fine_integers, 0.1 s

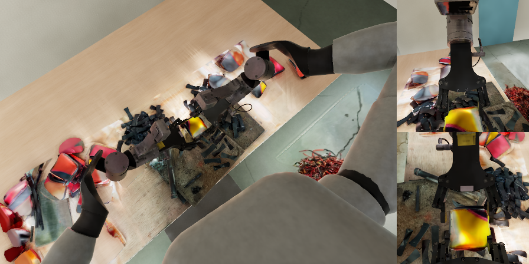R 341 -143 146, 8 71 -70, 100 -7 5, 55. L 342 -100 146, -2 -92 -38, -100 5 -7, 70. Camera 132 19 834, 26 -19 -95, -59 -81 0
34140,-14339,14571,-18199,-17390,-8088,5536,34195,-9971,14552,14268,-15738,10322,6992

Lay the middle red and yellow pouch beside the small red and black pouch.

33870,-15578,14451,-18205,-17375,-8103,1454,34310,-8287,15120,14300,-15750,10335,7060
